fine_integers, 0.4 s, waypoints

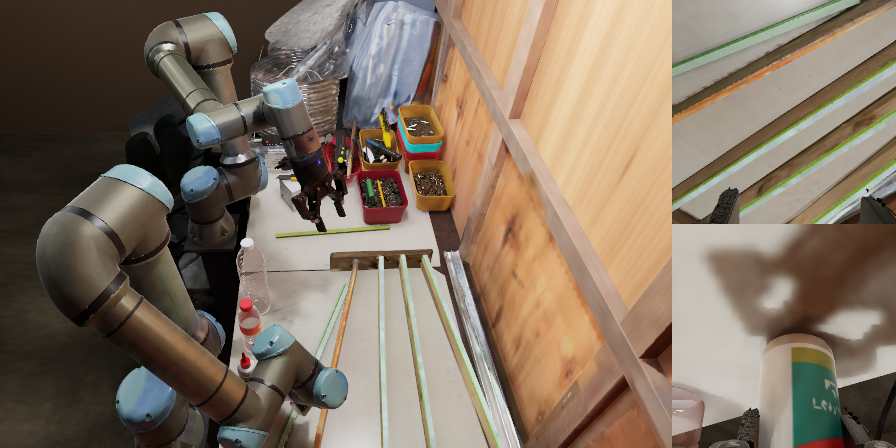R 180 -223 60, -61 43 -67, -58 -82 0, 42. L 383 -4 362, 33 -34 -88, 71 70 0, 62. Camera 354 -769 1115, 4 71 -71, 100 -4 1
18046,-22310,5980,-25364,8022,11335,4167,38307,-364,36161,10265,24686,-2607,6203

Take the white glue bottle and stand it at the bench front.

18007,-22279,5844,-25379,8005,11334,919,38308,-364,36159,10283,24679,-2606,6238
